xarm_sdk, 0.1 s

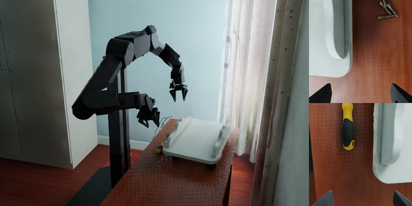R 288 -195 196, 25 31 -92, 97 -8 24, 59. L 329 221 205, 20 -36 -91, -96 10 -25, 60. Base. Camera 757 -1606 863, -29 89 -34, 95 31 0
right.set_servo_cartesian([287.8, -195.3, 196.4, 165.3, -18.9, 90.0])
right.set_gripper_position(500)
left.set_servo_cartesian([329.0, 221.4, 204.8, -164.5, -19.0, -100.9])
left.set_gripper_position(507)
base.move(0.0, 0.0, 0.0)

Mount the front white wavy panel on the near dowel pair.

right.set_servo_cartesian([288.1, -193.4, 197.4, 165.1, -19.2, 90.0])
right.set_gripper_position(514)
left.set_servo_cartesian([329.4, 220.2, 205.9, -164.4, -19.1, -100.9])
left.set_gripper_position(513)
base.move(0.2, 0.0, 0.0)
